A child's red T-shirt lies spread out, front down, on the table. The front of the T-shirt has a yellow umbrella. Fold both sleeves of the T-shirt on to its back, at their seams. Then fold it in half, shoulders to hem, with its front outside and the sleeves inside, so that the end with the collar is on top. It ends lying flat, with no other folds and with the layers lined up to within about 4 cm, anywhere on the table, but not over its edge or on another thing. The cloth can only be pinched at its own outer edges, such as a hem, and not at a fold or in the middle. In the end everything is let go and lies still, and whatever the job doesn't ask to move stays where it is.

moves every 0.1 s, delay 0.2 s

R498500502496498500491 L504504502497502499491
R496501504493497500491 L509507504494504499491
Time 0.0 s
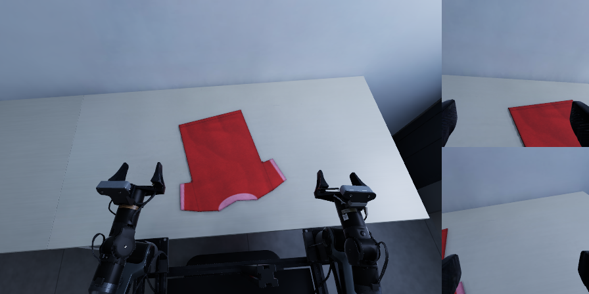C564 R587680314502522597600508496100 L439663317509513599599487493100

R490502510484493499486 L520518507487508497486
R486502515478491498490 L529525510480511495490
R481504521474489497486 L534532509475512495485
R479508525472488495490 L535536507472511495490
R477514528472488494486 L534540503470509496486
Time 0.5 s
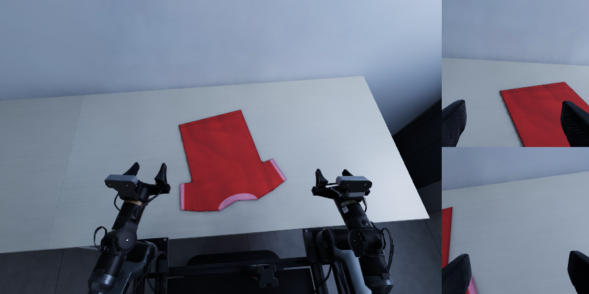C564 R583682318494545589600507504078 L446671319518531593598483487079

R477518528473488493490 L532542501469507497490
R476523528475489492486 L527544497469505501485
R474526527476489491490 L523546495469503503490
R473531525477489491486 L517547492469500506486
R474534524478489490490 L513547490470499508490
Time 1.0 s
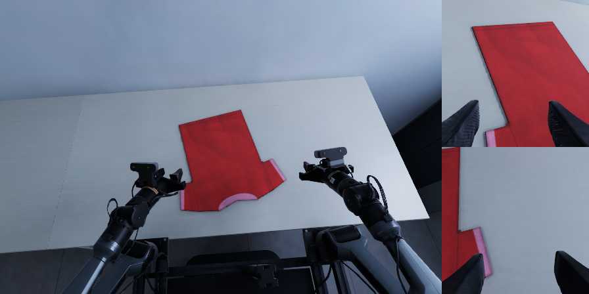C564 R572690328487576563598501519056 L457689319529566569595473487056

R474539521479490490486 L507547488471497512485
R473542518479490489490 L503546487472496514490
R474544514481490489486 L498545487474494518486
R475545511482490488490 L494542488476493520490
R480541507485492490495 L491535490481493520495
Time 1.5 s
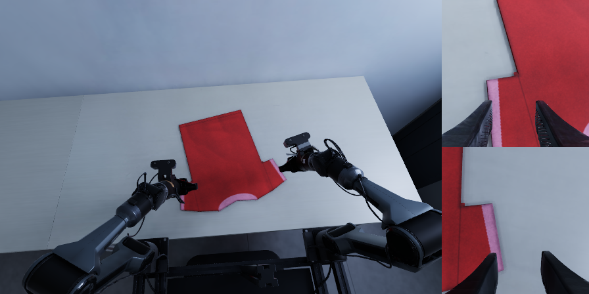C564 R562705335492593536594496533036 L460707314517591539598482499036

R484535505488493491500 L490529492486493519500
R490524503492495494500 L492520495491495514500
R493517502495497495500 L493513498494497510500
R496508501497498497500 L496507500497498506500
R498503501 L498503500498499504500
